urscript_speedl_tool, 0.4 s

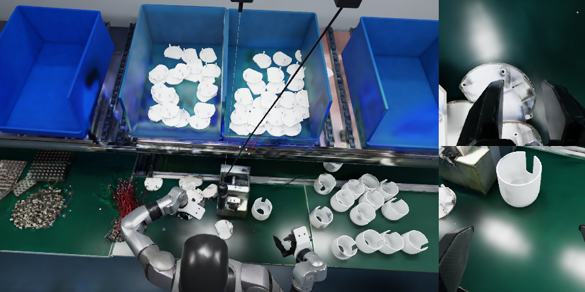R 269 960 268, -31 59 75, 94 6 34, 81. L -97 1068 372, 17 98 -12, -50 -2 -86, 27. Camera 1117, 2 83 56, 100 -3 0

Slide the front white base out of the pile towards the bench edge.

speedl(in_tool([0.000, 0.000, 0.000, 0.00, 0.00, 0.00]), a=5) # right
rq_move(0) # right
speedl(in_tool([0.004, -0.010, 0.008, -0.03, -0.02, 0.07]), a=5) # left
rq_move(173) # left
